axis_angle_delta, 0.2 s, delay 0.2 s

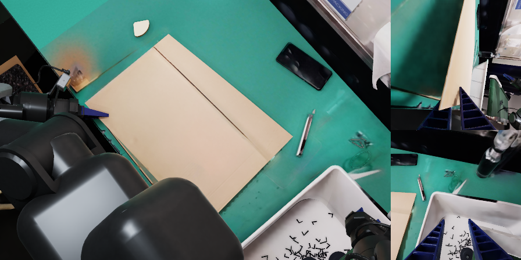R 420 -271 275, 56 15 -82, 26 -97 0, 42. L 84 355 65, 75 -55 -37, 30 -21 93, 14. Camera 142 7 1149, 11 13 -98, 78 -63 0

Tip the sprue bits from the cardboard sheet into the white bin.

right position: 0.0 0.0 0.0; rotation: -0.26 -0.28 -0.92 0.1; gripper: 4.2
left position: -1.0 0.6 -3.9; rotation: 0.61 0.79 0.02 5.5; gripper: 3.4
